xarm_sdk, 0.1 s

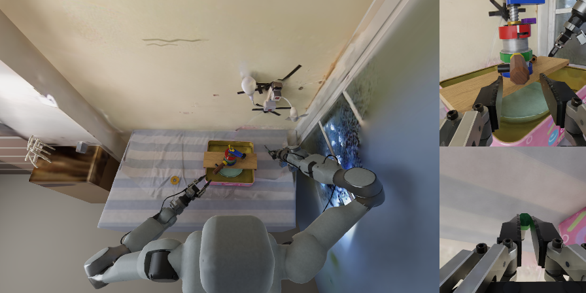R 587 -274 55, 49 28 -82, -45 89 4, 14. L 392 109 136, 71 -71 1, -71 -71 0, 36. Camera 36 25 1293, 43 1 -90, 0 -100 -1
right.set_servo_cartesian([586.8, -274.2, 54.9, 177.5, 34.6, -154.5])
right.set_gripper_position(116)
left.set_servo_cartesian([391.8, 108.6, 135.6, -19.6, -89.4, 154.6])
left.set_gripper_position(307)

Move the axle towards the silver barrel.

right.set_servo_cartesian([581.1, -287.0, 21.4, 180.2, 35.8, -150.6])
right.set_gripper_position(0)
left.set_servo_cartesian([387.7, 112.2, 135.9, -22.1, -89.4, 157.0])
left.set_gripper_position(309)
